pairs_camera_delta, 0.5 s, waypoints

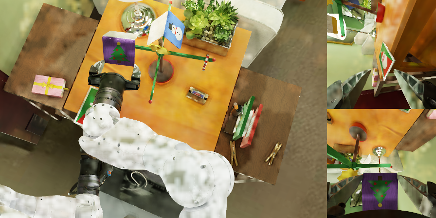R -138 -143 1084, 8 -70 71, -99 -12 -1, 95. L -264 107 1303, -1 -88 48, 15 48 87, 60. Camera 1336, 0 -22 -98

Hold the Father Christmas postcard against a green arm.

R: position x=+6 y=-17 z=+12 rotation rx=+0.6 ry=+3.1 rz=+3.8 grip=-41 | L: position x=+3 y=+1 z=+6 rotation rx=+4.6 ry=-4.0 rz=+1.9 grip=+1
